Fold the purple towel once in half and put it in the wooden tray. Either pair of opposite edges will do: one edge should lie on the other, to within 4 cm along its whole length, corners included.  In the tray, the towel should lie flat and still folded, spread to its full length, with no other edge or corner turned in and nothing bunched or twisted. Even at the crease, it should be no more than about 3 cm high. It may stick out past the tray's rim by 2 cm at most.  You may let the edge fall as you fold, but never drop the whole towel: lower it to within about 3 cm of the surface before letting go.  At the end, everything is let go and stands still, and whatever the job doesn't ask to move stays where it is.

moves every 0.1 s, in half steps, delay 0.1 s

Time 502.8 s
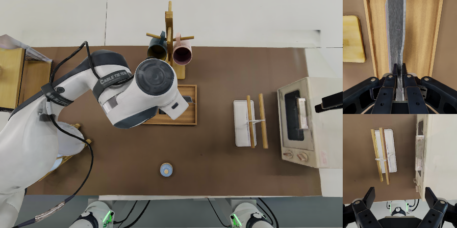C584 R615601265502599483600497493088e606547158 L493649284499600509499509400009e401581202

L507504509
L508502505
L506500501
hold
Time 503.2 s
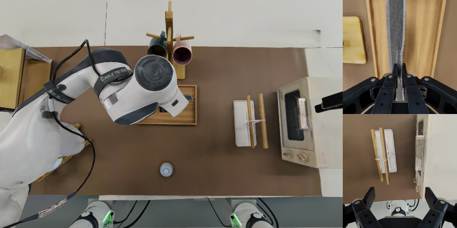C584 R615601265502599483600497493088e606547158 L494650285500600508500508400009e401582203

hold
L496498500
L496498500
L496498500
L496498500
L496498500
L496498500
L496498500
L496498500
L496498500
L496498500
L496498500
L496498500
L496498500
L496526500504500500491
L496552500506500501491
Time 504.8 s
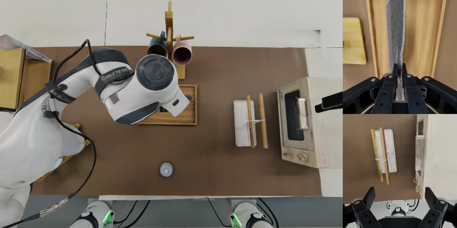C584 R615601265502599483600497493088e606547158 L494650285500600509500509400009e401582203

L499582492510500499491
L504602482514500497491
L506600460515502495491
L508588442515502495491
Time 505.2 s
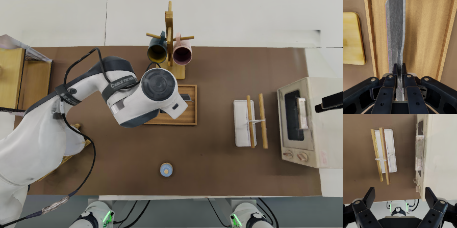C584 R615601265502599483600497493088e606547158 L493659285498599514500514401009e399583204

L507570428513502495491
L504556422515502495491
L499552430514502497491
L498554438514502497491
